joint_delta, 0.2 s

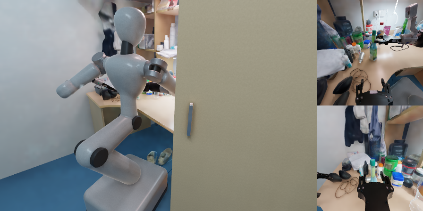R joints 55 7 -89 -82 57 -6 -23, 444 275 371, 56 83 -4, 82 -56 -3, 55. L joints 53 26 -56 -119 -24 24 -60, 261 412 313, 73 -36 -58, -44 -90 -1, 69. Camera -796 -711 769, 79 47 -39, 51 -86 0

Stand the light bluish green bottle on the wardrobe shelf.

R514458503542502524486499
